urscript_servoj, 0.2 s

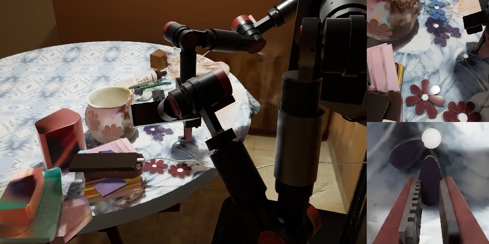R joints 146 -112 -132 -52 25 106 20, 336 2 29, 0 1 -100, 47 -88 -1, 10. L joints -86 -81 116 -143 -31 83 18, 366 170 187, 41 -71 -57, -86 -50 0, 70. Camera 80 914 666, 24 -81 -53, -96 -28 -1
servoj([2.5466, -1.9555, -2.3043, -0.9042, 0.4349, 1.8416, 0.3534]) # right
rq_move(219) # right
servoj([-1.5046, -1.4055, 2.0219, -2.4990, -0.5486, 1.4573, 0.3218]) # left
rq_move(0) # left

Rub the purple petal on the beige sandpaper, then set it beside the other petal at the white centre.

servoj([2.5415, -1.9554, -2.3076, -0.8972, 0.4348, 1.8328, 0.3504]) # right
rq_move(255) # right
